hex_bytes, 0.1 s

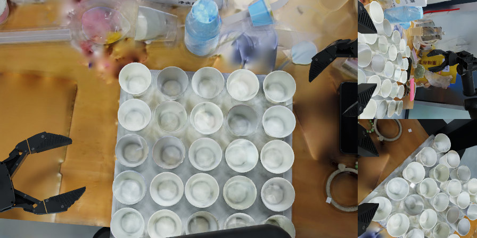R 278 894 211, -35 88 -32, -68 0 74, 81. L -179 897 83, 92 24 30, 31 0 -95, 85. Camera 1060, 0 98 18, 100 0 0

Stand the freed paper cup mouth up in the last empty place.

done
